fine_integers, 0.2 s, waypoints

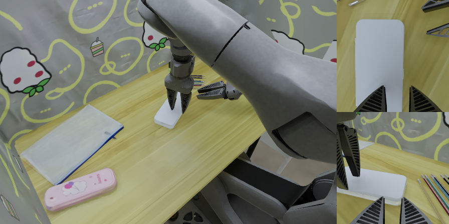R 483 -64 58, 70 54 -46, 62 -79 1, 27. L 482 63 53, 0 0 -100, -90 -43 0, 39. Camera 8 511 722, 53 -44 -73, -63 -77 1
48332,-6406,5768,-22999,-8011,-13995,2676,48202,6336,5345,-26581,16712,-16,3878

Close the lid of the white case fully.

48337,-6422,5749,-22982,-8003,-14002,2900,48264,6407,8135,-26595,16702,-32,3996
